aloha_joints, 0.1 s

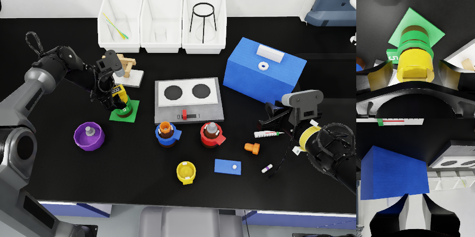R joints 8 74 -27 -43 -15 43, 340 -214 140, 83 29 -48, -27 96 10, 22. L joints 1 108 -80 -22 59 71, 402 237 88, 19 -34 -92, 86 51 0, 73. Camera -9 4 697, 48 6 -87, 4 -100 -4
[0.023, 1.887, -1.402, -0.391, 1.036, 1.239, 0.85, 0.137, 1.284, -0.477, -0.744, -0.267, 0.757, 0.25]

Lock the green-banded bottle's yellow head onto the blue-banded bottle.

[0.016, 1.885, -1.403, -0.391, 1.039, 1.242, 0.85, 0.141, 1.305, -0.485, -0.786, -0.283, 0.766, 0.26]
